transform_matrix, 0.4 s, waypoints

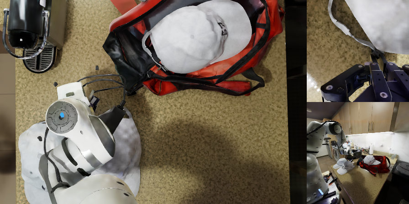R 504 205 25, 0 0 -100, -84 54 0, 10. Camera 510 9 1155, 3 0 -100, -2 -100 0
matrix: -0.538 -0.843 0.001 0.504 -0.843 0.538 0.000 0.205 0.000 -0.001 -1.000 0.025; gripper: 0.010

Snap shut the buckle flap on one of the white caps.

matrix: -0.537 -0.843 0.003 0.504 -0.843 0.537 -0.002 0.204 0.000 -0.004 -1.000 0.028
